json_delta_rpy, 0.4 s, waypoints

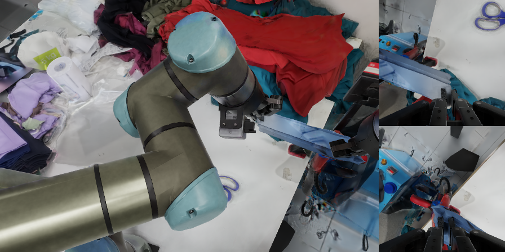R 341 -179 252, 23 2 -97, -39 92 -8, 9. L 388 11 247, 28 -27 -92, -3 96 -29, 9. Camera 76 0 756, 43 26 -86, 29 -95 -15

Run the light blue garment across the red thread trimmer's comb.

{"right": {"position": {"x": -4.0, "y": 0.0, "z": -5.2}, "rotation": {"roll": 0.0, "pitch": 0.2, "yaw": 0.0}, "grip": 0.00}, "left": {"position": {"x": -3.4, "y": 0.8, "z": -3.0}, "rotation": {"roll": 0.0, "pitch": -0.1, "yaw": 0.0}, "grip": 0.00}}
